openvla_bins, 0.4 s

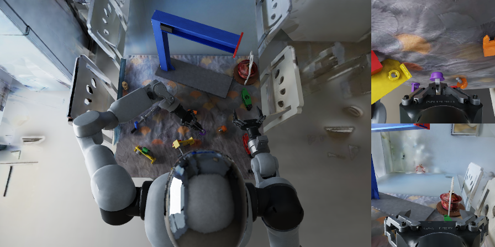R 274 -77 1135, -11 -82 55, 99 -12 2, 102. L 80 36 1227, 72 61 33, 54 -79 29, 10. Camera 1217, -1 -31 -95

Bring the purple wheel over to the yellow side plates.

128 128 128 128 128 128 255 128 130 134 130 129 126 0
